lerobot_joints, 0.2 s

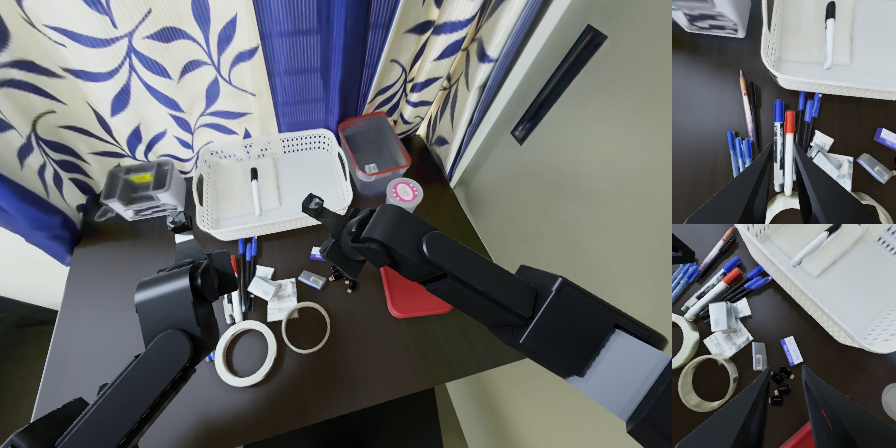R joints -23 19 58 -108 -30 -1 71, 437 35 89, 27 47 -84, 87 -49 1, 34. L joints -9 -26 -30 124 0 56 -79, 395 244 84, 50 16 -85, 33 -95 1, 23. Torso joints 63. Base. Camera 220 24 553, 50 0 -86, 0 -100 0
{"right_j1.pos": -23.0, "right_j2.pos": 18.8, "right_j3.pos": 57.8, "right_j4.pos": -108.0, "right_j5.pos": -29.5, "right_j6.pos": -1.4, "right_j7.pos": 70.8, "right_grip.pos": 34, "left_j1.pos": -8.9, "left_j2.pos": -26.1, "left_j3.pos": -29.8, "left_j4.pos": 124.1, "left_j5.pos": 0.4, "left_j6.pos": 56.3, "left_j7.pos": -79.3, "left_grip.pos": 23, "t1.pos": 63.2, "forward.pos": 0.0, "left.pos": 0.0, "turn_left.pos": 0.0}

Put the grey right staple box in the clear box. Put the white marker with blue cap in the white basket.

{"right_j1.pos": -22.6, "right_j2.pos": 18.5, "right_j3.pos": 59.5, "right_j4.pos": -108.1, "right_j5.pos": -28.7, "right_j6.pos": -0.7, "right_j7.pos": 71.4, "right_grip.pos": 34, "left_j1.pos": -10.2, "left_j2.pos": -26.3, "left_j3.pos": -29.7, "left_j4.pos": 124.1, "left_j5.pos": 2.3, "left_j6.pos": 56.6, "left_j7.pos": -77.1, "left_grip.pos": 22, "t1.pos": 63.2, "forward.pos": 0.0, "left.pos": 0.0, "turn_left.pos": 0.0}
